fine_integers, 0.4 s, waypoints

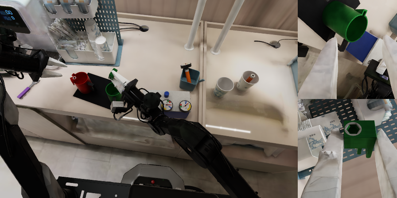R 437 203 204, 59 78 21, 11 -34 93, 26. L 427 398 228, 39 -52 -76, 56 -53 64, 40. Camera 69 30 762, 45 4 -89, 10 -100 0
43708,20342,20395,8348,16188,22176,2565,42692,39795,22813,22679,9244,2233,4022

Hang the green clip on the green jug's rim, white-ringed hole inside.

43739,20473,19835,10574,15909,22375,0,42461,44041,21658,23444,8073,3586,3998
